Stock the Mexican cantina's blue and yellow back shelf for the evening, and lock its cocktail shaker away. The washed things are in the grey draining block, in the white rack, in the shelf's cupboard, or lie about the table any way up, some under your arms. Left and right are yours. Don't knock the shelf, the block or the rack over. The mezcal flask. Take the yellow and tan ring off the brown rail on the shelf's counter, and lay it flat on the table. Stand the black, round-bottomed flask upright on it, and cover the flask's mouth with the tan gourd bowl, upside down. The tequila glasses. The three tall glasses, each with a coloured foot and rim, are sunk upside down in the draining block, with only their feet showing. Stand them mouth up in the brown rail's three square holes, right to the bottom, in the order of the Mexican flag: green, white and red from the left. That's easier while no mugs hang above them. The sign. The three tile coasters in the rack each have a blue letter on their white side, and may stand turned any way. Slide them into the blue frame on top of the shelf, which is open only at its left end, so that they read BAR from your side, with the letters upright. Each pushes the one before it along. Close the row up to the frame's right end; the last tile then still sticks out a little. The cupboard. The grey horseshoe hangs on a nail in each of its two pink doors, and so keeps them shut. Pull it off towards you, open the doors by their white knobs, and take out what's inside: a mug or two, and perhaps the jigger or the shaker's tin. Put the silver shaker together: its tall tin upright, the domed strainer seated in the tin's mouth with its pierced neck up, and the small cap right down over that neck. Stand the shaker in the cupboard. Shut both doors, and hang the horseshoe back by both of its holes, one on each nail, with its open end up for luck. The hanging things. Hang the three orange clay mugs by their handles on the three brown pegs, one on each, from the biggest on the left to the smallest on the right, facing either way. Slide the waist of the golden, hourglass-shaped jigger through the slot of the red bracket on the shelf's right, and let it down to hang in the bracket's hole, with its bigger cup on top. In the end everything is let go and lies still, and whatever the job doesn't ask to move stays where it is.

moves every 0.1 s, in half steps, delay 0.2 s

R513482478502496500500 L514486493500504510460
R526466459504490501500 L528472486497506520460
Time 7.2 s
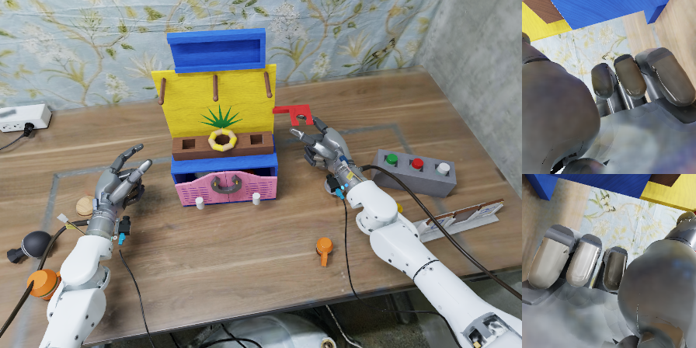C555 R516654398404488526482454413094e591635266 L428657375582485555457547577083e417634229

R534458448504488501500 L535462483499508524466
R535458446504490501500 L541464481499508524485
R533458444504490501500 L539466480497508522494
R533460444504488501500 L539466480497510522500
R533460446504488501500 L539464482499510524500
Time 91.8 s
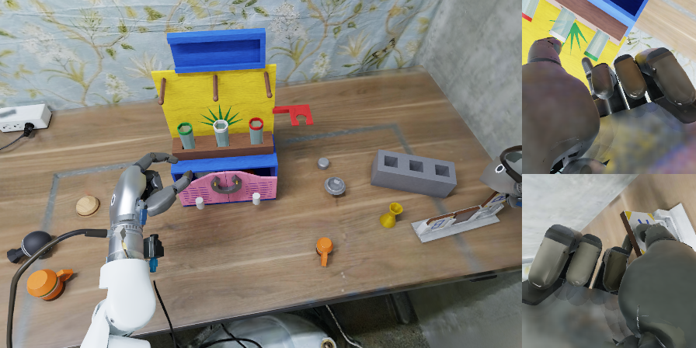C555 R639666359567571520528500404006e635589235 L456633350562542566427499569032e431639198

R468462489499494506497 L514500450
R466464486499494506497 L515496452503502495500
R452464475495496511497 L518492440506504493500
R443454472497494514497 L525496428506506493500
R462466485498494508497 L514500450
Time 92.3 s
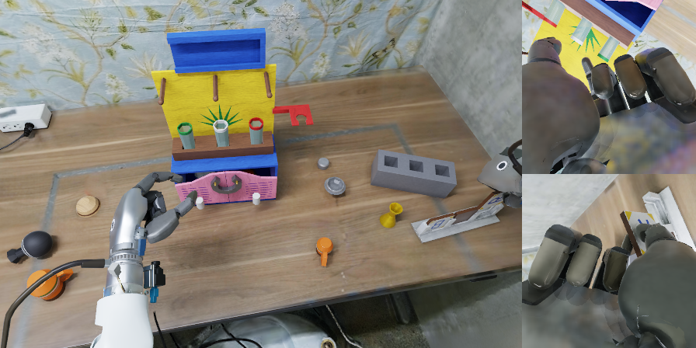C555 R627656352558579519532499405006e635588230 L462631334568536564431501572032e432634184

R463470483496496507497 L506500475
R450466478495496511497e497506493 L502496490500502498500
R438456476495494513497e498506491 L504494493
R460468487498496508497 L501496494
R459470493498496510497 L502496492502502498500
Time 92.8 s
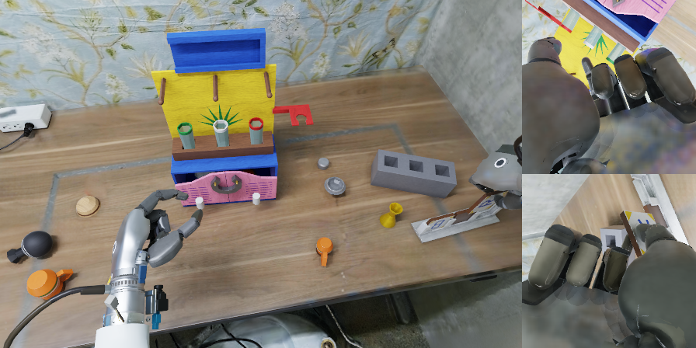C555 R616648346550585517535498407006e635588228 L464631328570534563432502574032e432630177

R444472485493498515497 L504496493
R434464485492496517497 L502498492502502498500
R456474494498496510497 L501498494
R456478496497498512497 L501498494502500498500
R438480492492498517497 L502498492503500497500
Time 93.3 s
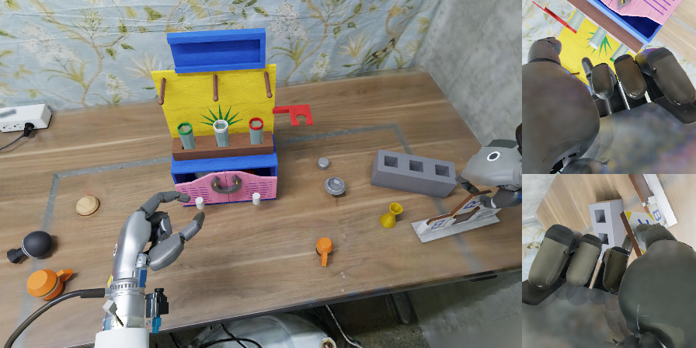C555 R605643343541590514537497407006e635587229 L465630327571532562434501575032e432630176

R428474494490498518497 L504498491
R453482498493498511497 L501500494
R453484498495498511497 L501498494502502498500
R440484494490500518497 L504494493
R425482495489498522497 L502498492502502498500
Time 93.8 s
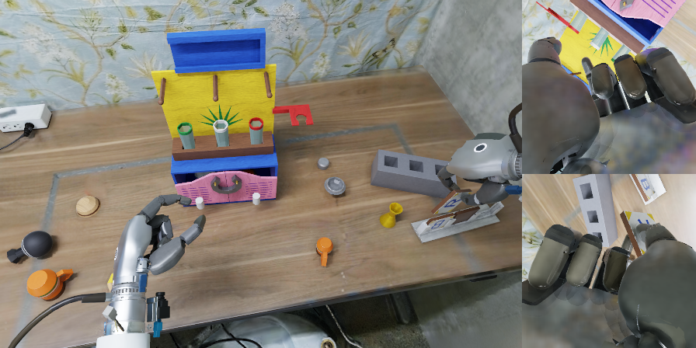C555 R592639341528596507538495408006e636585233 L466630325573530562435501576032e432629174

R453490499493500513497 L501498494
R455490498493500513497 L501498494
R438486494488500518497 L501498494500502498500
R428484494487498520497e497504532 L504496493503502497500
R455492498493500513497e497510520 L501498494
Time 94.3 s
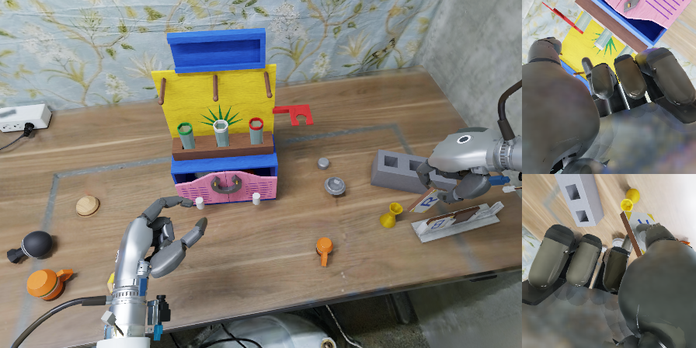C555 R576635339512599498539493408006e636584238 L467630324574528561436502577032e432628173

R451490497493500513497 L501500494
R434486493490500518497 L504498493500502498500
R424484493489498520497 L506496491503504497500
R452492495493498513496 L501496494
R452492495493498513496 L501500496
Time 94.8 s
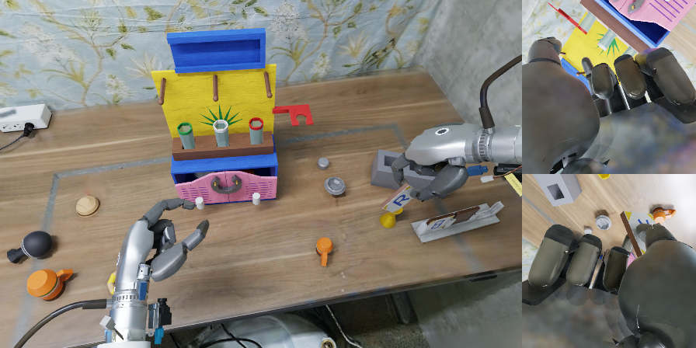C555 R562632338497599489540491409006e635583244 L468629322576525560437502578032e431627172

R436488493490500518496e494508527 L501498496502500498500
R426488493487498520496e493510531 L503496495503502497500
R450492495493498513496 L503498497
R449494497495498511496 L503500497
R436492493492498517496 L503498497502502498500
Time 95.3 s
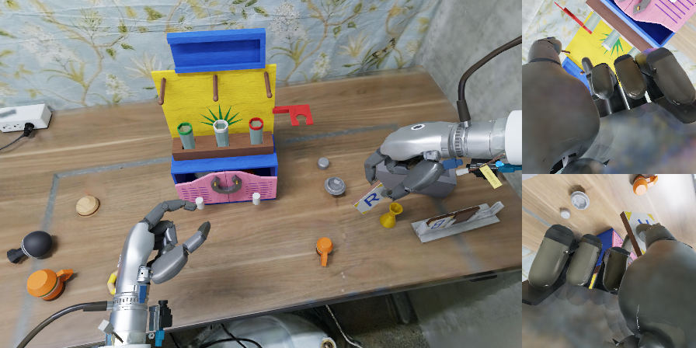C555 R549629337484597481542490410006e634583250 L469629322577523560438502579032e431627172

R423492488490496518496 L505496495
R450498493493498511496e493510521 L501498496500502498500
R452502493496496509496e493514521 L503498497502502498500
R434498491495496513496 L503496497502502498500
R421496488494494515496 L503498497503502497500
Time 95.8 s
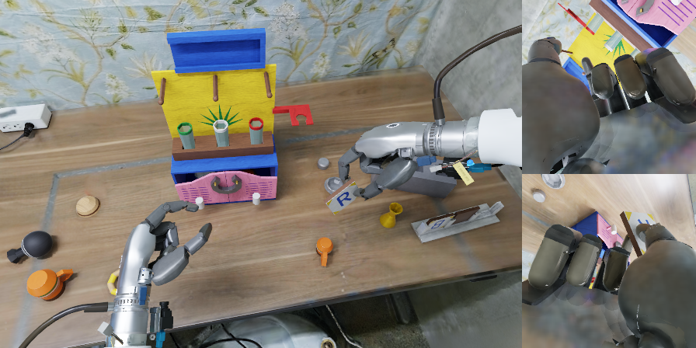C555 R535628336473593476545490411006e633582255 L470628321578521558440502580032e431627172

R451500491496496509496 L502496498
R453506491496496507496e493508523 L502500498
R436504492497496512496e490502533 L503496497502502498500
R421500486496494516496 L503494497503504497500
R451502489498494508496 L500498498
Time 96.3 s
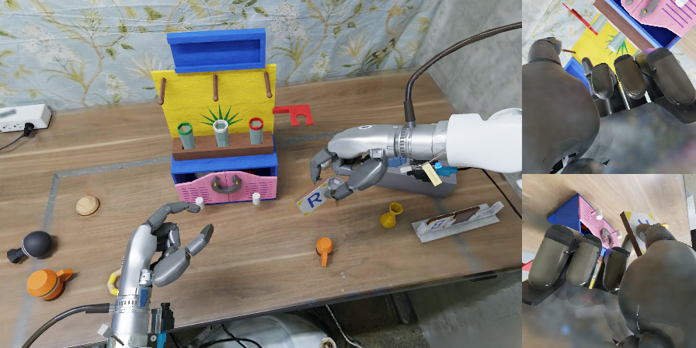C555 R520627334463589472548492413006e631581262 L471628320580519557441502581032e431627172

R453508489496494507496 L500498498
R434504491497494512496e485542538 L503496497502502498500
R427504487497494514496e478584534 L505494497
R443498487497494512496 L502498498
R453494489498496510496 L503498497502502498500
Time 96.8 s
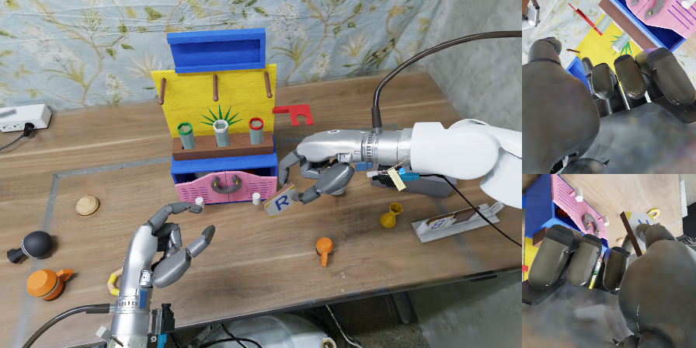C555 R504628332456584468553496415006e627586270 L471627320581517556443502582032e430627172

R458496495498498508496e473570512 L503498497
R459500491496496507496e471570510
R465496492496496507496 L502498498500500498500
R476496499 L502496498
R482500500499500504496
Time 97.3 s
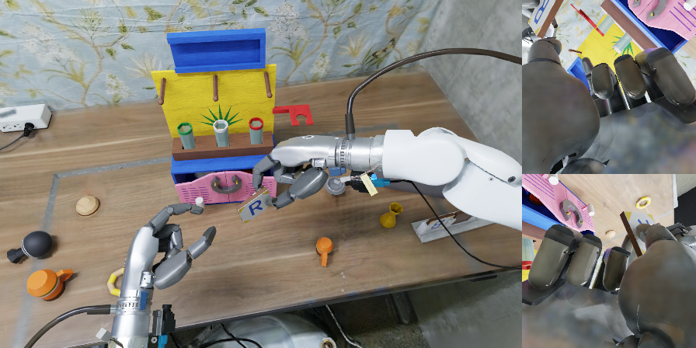C555 R496628331452581466555497417006e622600273 L472627319582516555444502583032e430627172

R482500498e487522503 L500498500502500498500
R482500496499498504496
R484500496 L500498500
R484500498
R490500498500500502497
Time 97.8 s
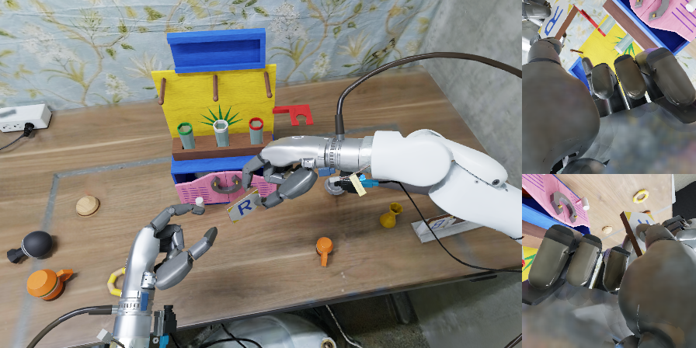C555 R492627331450579465556499417006e620604274 L472627319582515555444502583032e430627172

R495500497
R497500497
hold
hold
hold
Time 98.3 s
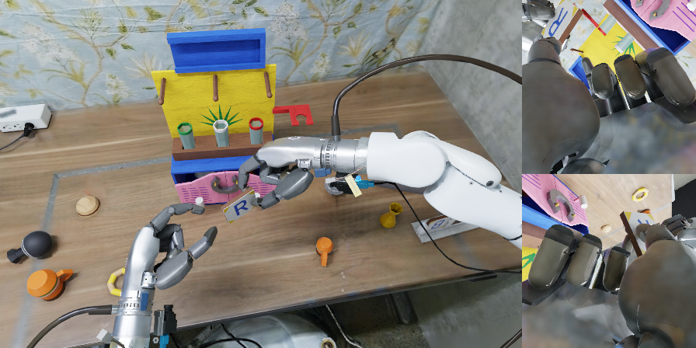C555 R490628331449579465556499417006e619605275 L472627319582514555444502583032e431627173

hold
L514504509
L527506516502498500500
L529504517
L524504514502498500500
L520504513
L518504510502498500500
L514504509
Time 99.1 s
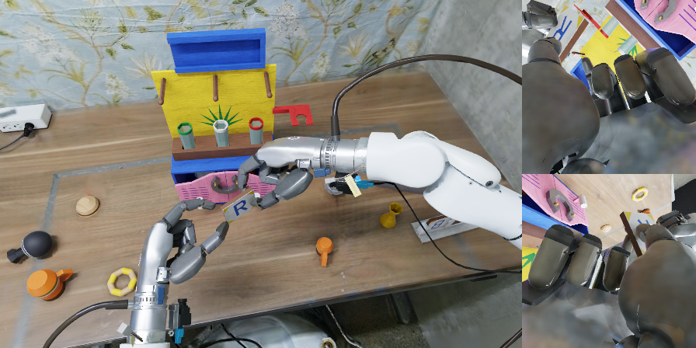C555 R490628331449579465556499417006e619606275 L478628322581514557442500582032e434630175

L511504507
L510502509
L510502509
L512502509
L507502506
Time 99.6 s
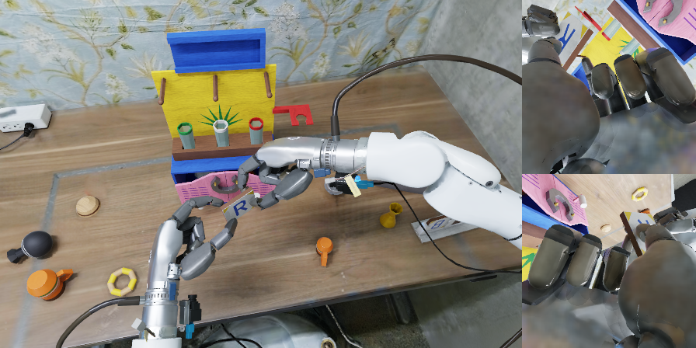C555 R490628330449579465556499417006e619606275 L481628324581514558442500581032e435632177

L503502505
L500502502
hold
hold
hold
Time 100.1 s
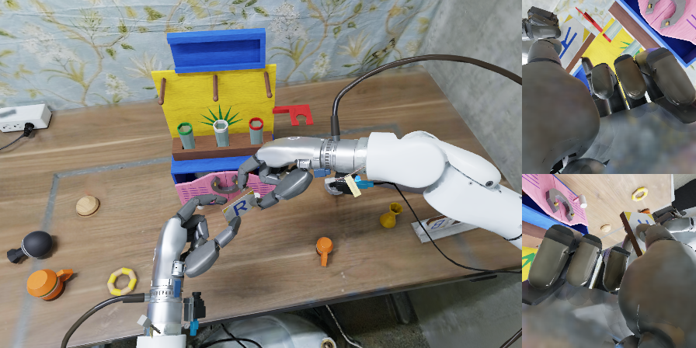C555 R490628330449579465556499417006e619606275 L482628325581514558442500581032e436633178

L500500500502500500468
L500500500502500500468
L500500500500500500494
hold
hold
hold
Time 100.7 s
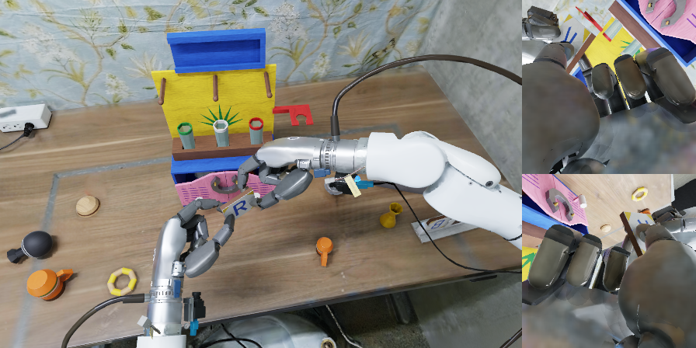C555 R490628330449579465556499417007e619605275 L482628325580513558442499581006e436633178

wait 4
R502500500500500500523
R502500500500500500523
R513484507500500500515
R521468515
R544470531504498493500
R560478541505496487500
R549486538505498489500
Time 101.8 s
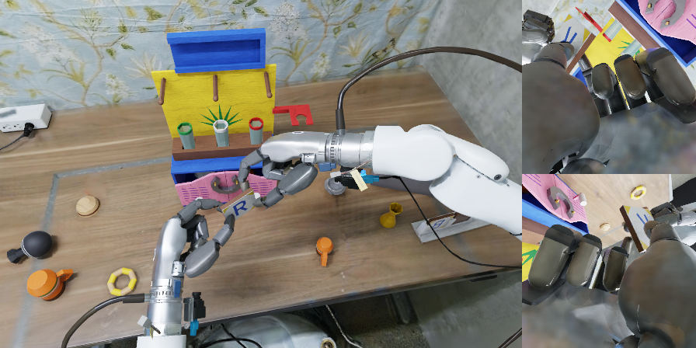C555 R494624332451579464557498418023e620603275 L482629325580513558442499581006e436633179

R549502536505498487500 L488482518500504502497
R556518531506496481500 L474464535500508502497
R565524538507496477500e498492510 L463446547502508502497
R541514526503496486500e494506507 L474460531503506503497
R539510527503496488500 L475462529503506505497
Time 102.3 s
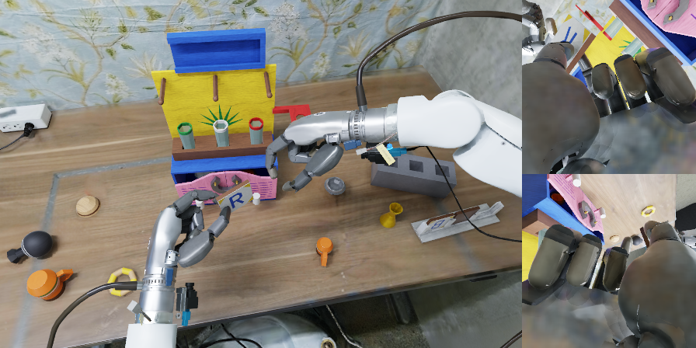C555 R508626340466588466560493420023e621597278 L478624330583514554446501584006e433634183

R553518531506496481500 L473460537499508504497
R565524538507496477500 L463446547501508504497
R542514524503496486500e494502509 L475458529503504503497
R542516524503496486500e491504512 L474462531502504502497
R551520528506494483500 L473460537500508502497
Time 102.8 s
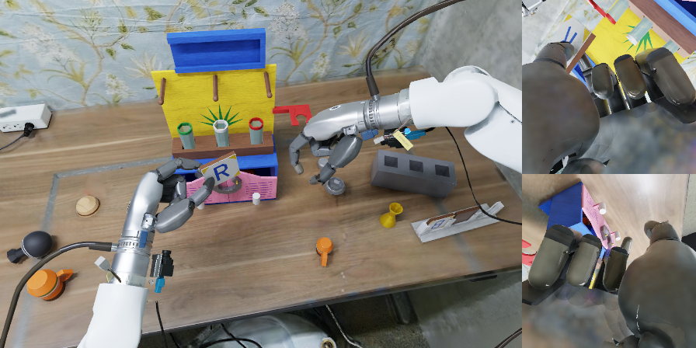C555 R521630346481593469562487423023e620595281 L472614338586516548451500587006e426636194

R563522537507494479500 L461446546501508504497
R539514525503498486500 L472464531
R539514525503498486500 L472466533502506502497
R553522527504494481500 L470466540500510502497
R564526533505494479500 L457454552501508504497
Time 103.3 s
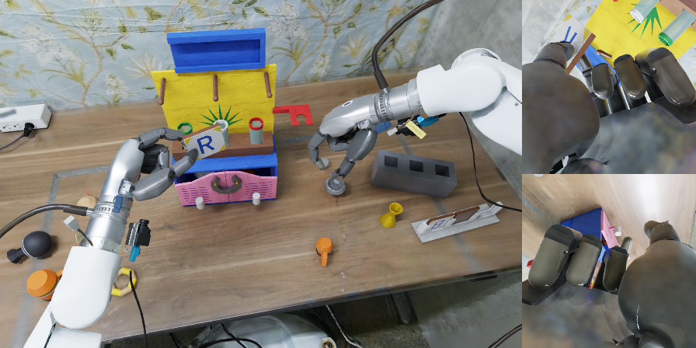C555 R533635353497596473563481425023e618594284 L466606346590518541458500591006e420635205

R538514523503496486500e501476513 L472468535
R538514523503496486500e501474513 L470474534502506502497
R555522527506494481500 L467476544500510502497
R566528534505494477500 L452466557499510504497
R542516522503498486500 L469474538502506502497
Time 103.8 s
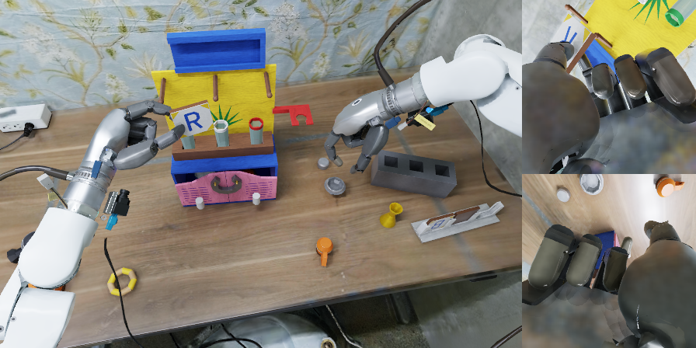C555 R544639359511597477563475427023e618590288 L459600355592519535465500594006e415633216

R538514521503498488500e497480512 L466480539502506502497
R553520527504494481500e496476516 L465488547500510502497
R568526534505494477500 L454482559499510504497
R540516522503496486500 L470486540500506502497
R538516521503496486500 L470490540500506502497
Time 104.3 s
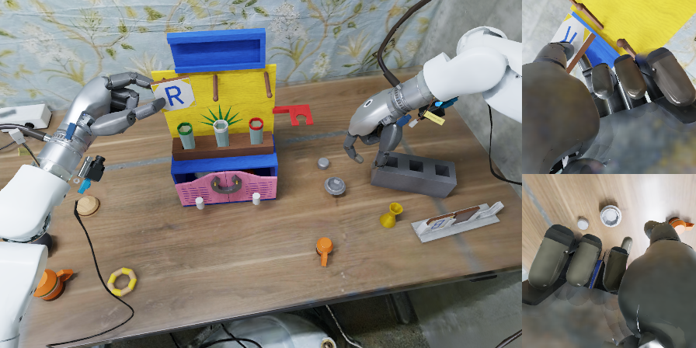C555 R557644365528594482562468428023e616587291 L451596366594522527473500596006e410628230

R551522526504494481500 L466498548499512504497
R563526531505494479500e492480517 L453496561499512504497
R539516519503496488500e500476510 L466494541500506502497
R543516520503496486500 L470496540500506500497
R555522527504494481500 L466498548500512502497
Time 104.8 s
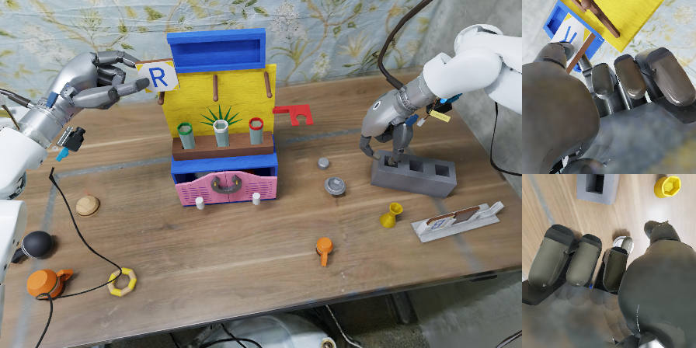C555 R568649371541590487560462430023e614586295 L442595377595524520480500598006e408621246

R563526531505494479500 L455496562498512502497
R537514519503498486500 L467492544
R537514519503498486500e496486507 L491494531500502500497
R550522526504494481500e493486513 L508500527500504502497
R566526527505494479500 L514500530500506502497
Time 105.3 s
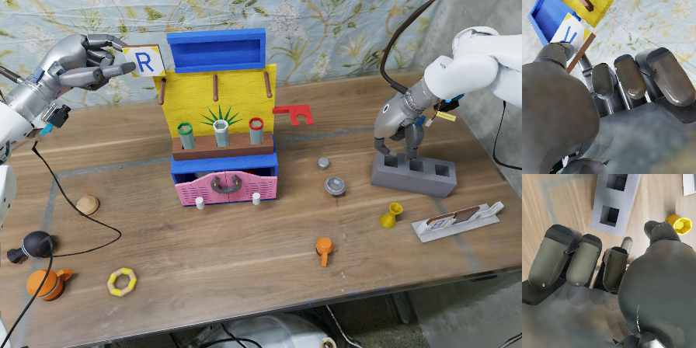C555 R579653378555583493557457430023e612584297 L436595386596525512487501599006e409612260

R539518517503496488500 L508496520
R537516517503496488500 L502496511
R551522526504494481500
R558524526504494481500
R533518516503496488500
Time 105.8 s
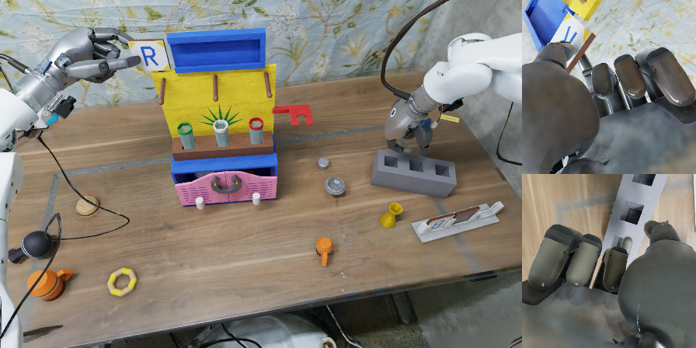C555 R593659384568573500553450431023e609583300 L437595390596526510490501599006e410609265

R530514513502498490500
R529514515502498490500
R530514513500498490500
R522512509500498492500
R517510506501498494500
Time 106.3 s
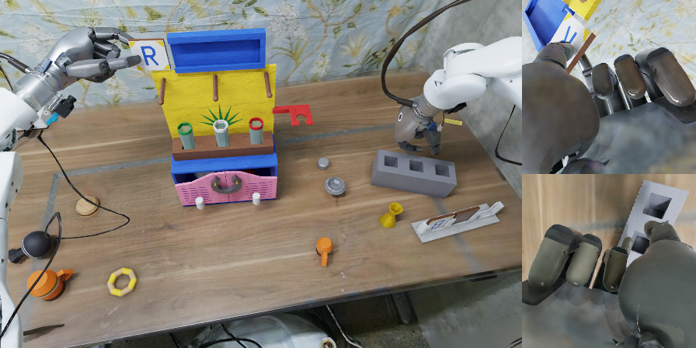C555 R602662389576565504549447431023e607584301 L437595390596526510490501599006e410609265

R515508506501498494500
R515508506
R514508503501498496500
R514506503501498496500
R514506503501498496500
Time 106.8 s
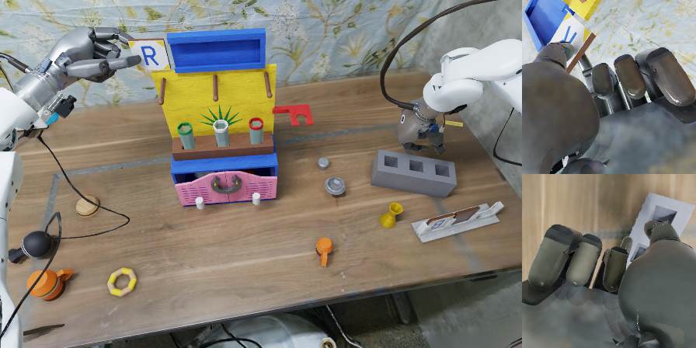C555 R605664391578562506548446431023e606584302 L437595390596526510490501599006e410609265

R510506502
R504504499
hold
hold
hold
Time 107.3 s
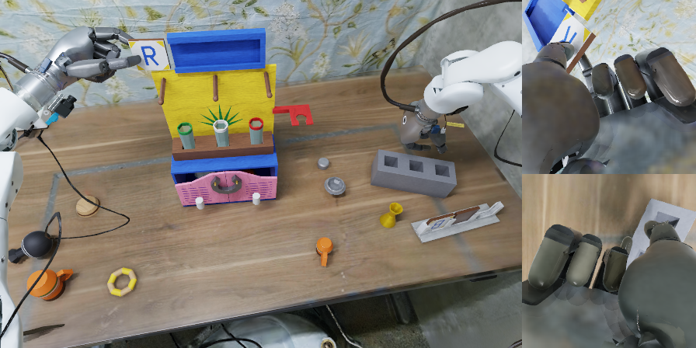C555 R607664391579560507548445431023e606584302 L437595390596526510490501599006e411610265

L500502498500498490497
L501504496502496482497
L499508494501496478497
L497508493501496478497
L499504496501494478497
L501504496501494480497
L507504497501498488497
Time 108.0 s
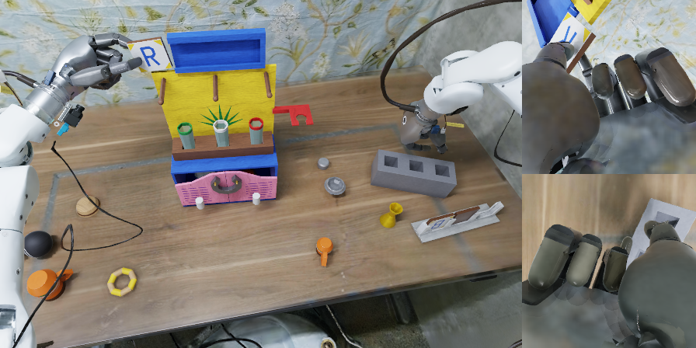C555 R607665391579560507548445431023e606584302 L438595389599509513487502599006e413614263

L511502498
L506498499
hold
hold
L499502504
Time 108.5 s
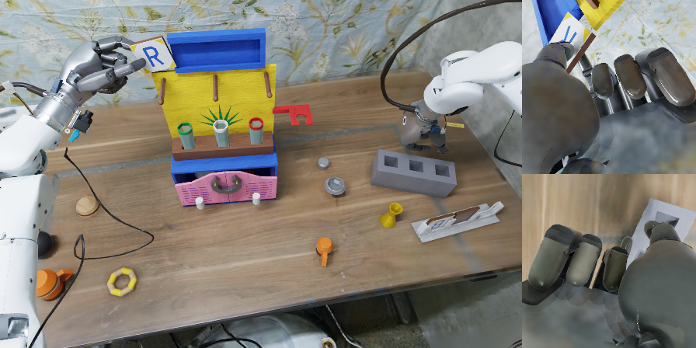C555 R607665391579560507548445432023e606584302 L440595389599504514486502599006e415617261

L500502508500500502497
L503502507498500518497
L505498503497500530497
L502498500499500522497
L502498500501500506497
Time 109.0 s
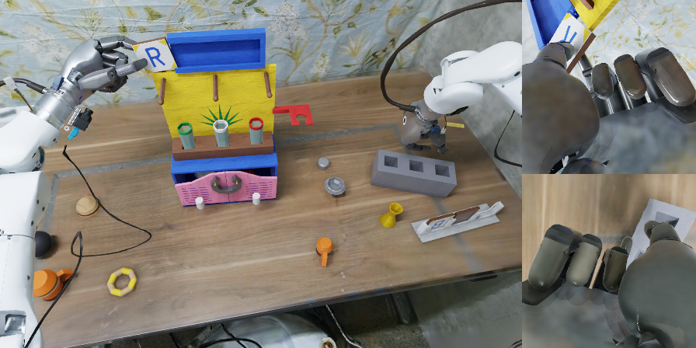C555 R607665391579560507548445432023e606584302 L440596390598515514486502599006e414616262

L506500499499500504497
L510498500498500508497
L514496501500500510497
L510498500500500508497
L510498500499500506497
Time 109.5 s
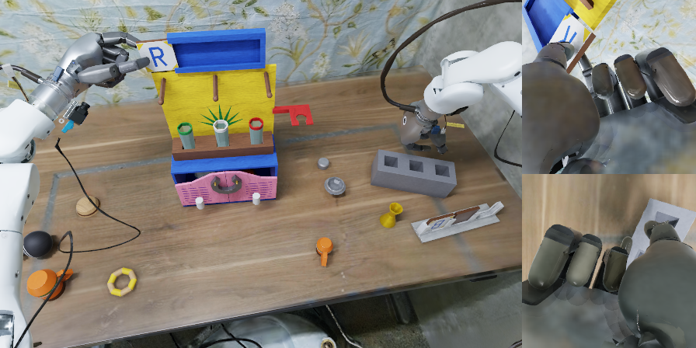C555 R607665391579560507548445432023e606584302 L442595390597521514485501599006e412614261

L512498501499500506497
L514496501
L514498501
L512498501
L508500500
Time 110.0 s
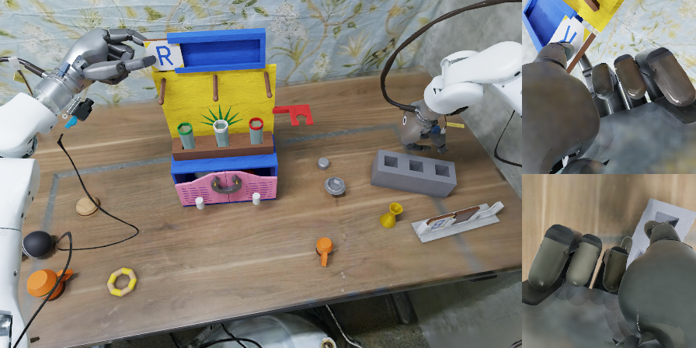C555 R607665391579560507548445432023e606584302 L445595391596525514485501599006e412614261

L510502500
L514502501
L512502501
L510500500
L512500501
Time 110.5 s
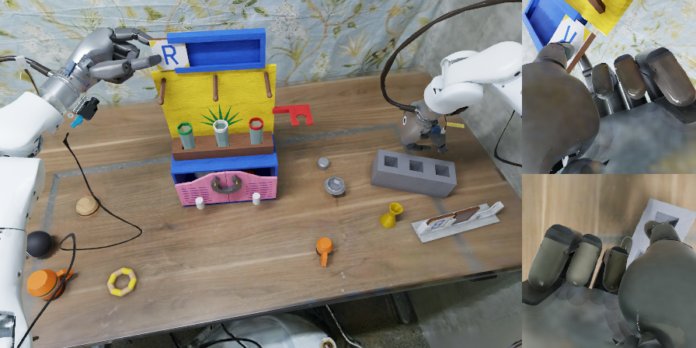C555 R607665391579560507548445432023e606584302 L447595391596525514485501599006e412615261

L510500500
L510502500
L512502501
L512502501
L506500499
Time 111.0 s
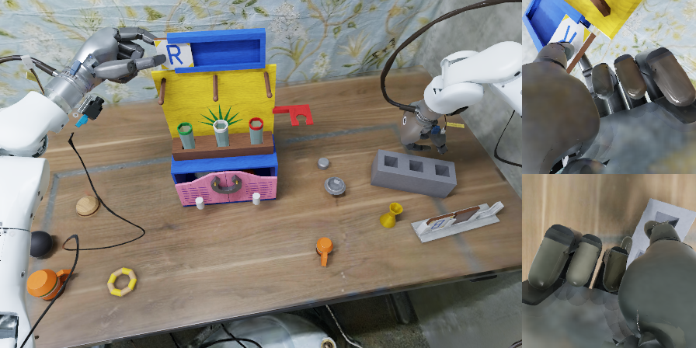C555 R607665391579560507548445432023e606584302 L450595391596525514485501599006e413615261

hold
hold
hold
R504506472511508505507 L500502500500500502521
R507512442522514509507 L498500500500500502521
R512512447518508504500 L498500500500500502514
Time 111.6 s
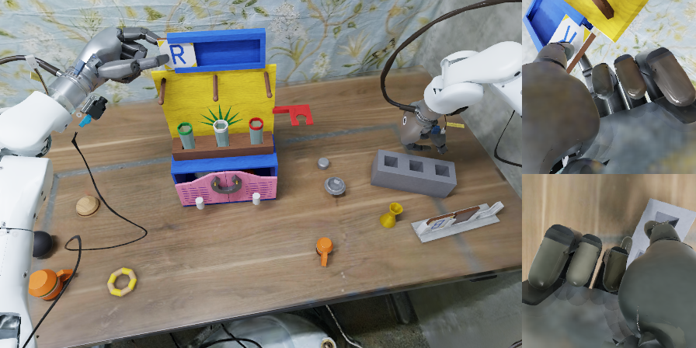C555 R607665390578562507547449429026e610583298 L451595391596525514485501599008e413615261

R501514443517506506500 L482496498
R496514437524512512500 L468492497
R506510446518508504500 L470490497
R500518438515508506500 L459488482499498496500
R497516434522512511500 L446488465497500493500
